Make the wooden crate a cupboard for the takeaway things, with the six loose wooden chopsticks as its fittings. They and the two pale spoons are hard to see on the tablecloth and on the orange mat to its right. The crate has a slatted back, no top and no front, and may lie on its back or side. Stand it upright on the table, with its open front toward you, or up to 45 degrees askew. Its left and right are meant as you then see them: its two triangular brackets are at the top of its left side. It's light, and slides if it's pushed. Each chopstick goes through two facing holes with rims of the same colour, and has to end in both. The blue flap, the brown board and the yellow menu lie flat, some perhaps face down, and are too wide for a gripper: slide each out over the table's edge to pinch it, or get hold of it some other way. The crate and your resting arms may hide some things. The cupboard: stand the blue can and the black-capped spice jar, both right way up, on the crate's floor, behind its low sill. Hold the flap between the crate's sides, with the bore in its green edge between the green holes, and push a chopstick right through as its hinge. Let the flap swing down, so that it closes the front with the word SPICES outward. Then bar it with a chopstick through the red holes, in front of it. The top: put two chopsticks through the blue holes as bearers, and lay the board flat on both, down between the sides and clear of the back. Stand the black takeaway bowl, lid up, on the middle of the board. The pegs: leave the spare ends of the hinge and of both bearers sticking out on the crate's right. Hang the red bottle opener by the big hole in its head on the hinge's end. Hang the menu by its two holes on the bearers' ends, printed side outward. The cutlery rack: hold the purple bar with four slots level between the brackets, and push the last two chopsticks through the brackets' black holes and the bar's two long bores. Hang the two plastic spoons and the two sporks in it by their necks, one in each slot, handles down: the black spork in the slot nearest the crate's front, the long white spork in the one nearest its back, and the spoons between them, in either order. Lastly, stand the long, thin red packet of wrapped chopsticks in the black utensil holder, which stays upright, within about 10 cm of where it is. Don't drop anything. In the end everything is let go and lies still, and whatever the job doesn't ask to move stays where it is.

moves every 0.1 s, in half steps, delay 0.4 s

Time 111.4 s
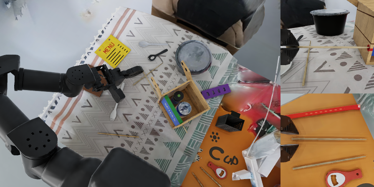C578 R587752178500600499581501558023e573624120 L505748333576550542457587476004e385667294

hold
L502500496
L503500491
L512500478
L519500466
L524500456
L525500450
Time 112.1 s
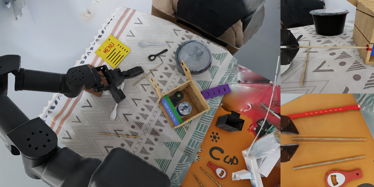C578 R587752178500600499581501558023e573624120 L505748332576550542457587476004e385668294

L526500448
L527500449
L525500450
L525498450
